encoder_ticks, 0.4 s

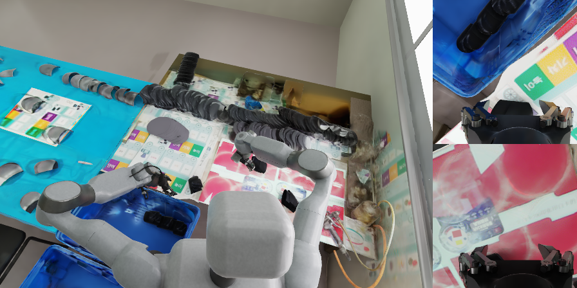R joints 40 68 -98 75 10 1 -62, 585 -126 123, 13 -9 -99, 61 79 0, 89. L joints -56 -32 121 -102 113 -22 -24, 452 251 115, 18 -34 -92, 89 46 0, 88. Camera -88 24 1332, 56 0 -83, 2 -100 1
2506,2820,936,2904,2162,2056,1338,89,1410,1687,3426,884,3337,1802,1776,88

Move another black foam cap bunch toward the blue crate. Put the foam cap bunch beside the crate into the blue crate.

2557,2764,853,3042,1988,1999,1425,89,1435,1586,3386,933,3331,1813,1726,89
